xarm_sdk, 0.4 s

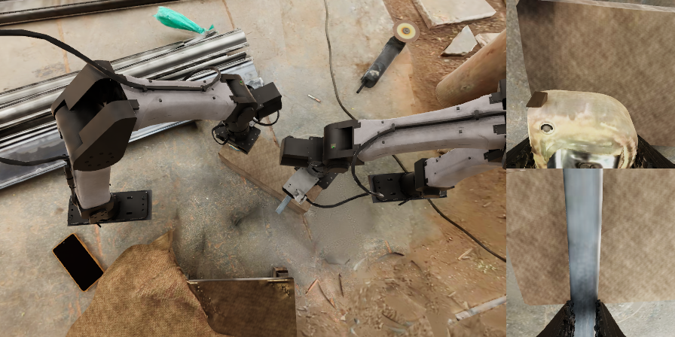R 52 -127 151, 1 -2 -100, 71 70 -1, 16. L 156 62 145, -2 1 -100, -57 -82 1, 51. Camera -88 65 828, 24 -6 -97, -8 -100 4
right.set_servo_cartesian([52.0, -127.3, 150.9, -179.4, 1.1, 134.6])
right.set_gripper_position(141)
left.set_servo_cartesian([156.0, 61.8, 144.8, 179.7, 1.3, -34.9])
left.set_gripper_position(461)

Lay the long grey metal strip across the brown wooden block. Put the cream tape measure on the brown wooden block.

right.set_servo_cartesian([40.8, -113.6, 140.0, -179.8, 0.1, 140.0])
right.set_gripper_position(0)
left.set_servo_cartesian([153.9, 49.8, 136.1, 180.6, 0.7, -33.7])
left.set_gripper_position(99)
